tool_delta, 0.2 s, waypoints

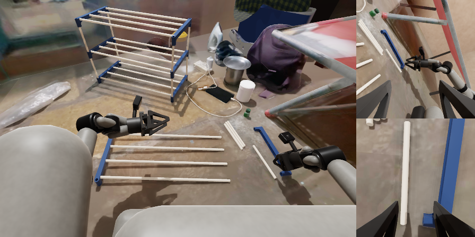R 443 673 397, -14 89 44, 96 1 28, 42. L -46 478 445, 96 10 27, 21 -89 -40, 57. Base. Camera 747, 0 72 69, 100 -1 0

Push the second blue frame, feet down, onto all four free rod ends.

R497534498494500509501 L513512524487502499501
